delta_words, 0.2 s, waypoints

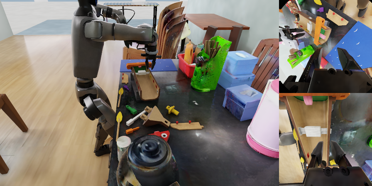R 57 396 878, -5 100 6, 99 4 16, 20. L -63 337 1088, 32 82 -47, -42 57 71, 40. Camera 519, 0 54 84, 100 0 0

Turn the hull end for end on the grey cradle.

R right 4 up 2 near 2 tipnear 2 tipright 2 open 1 L left 1 up 2 away 8 tipnear 2 ccw 2 open 1
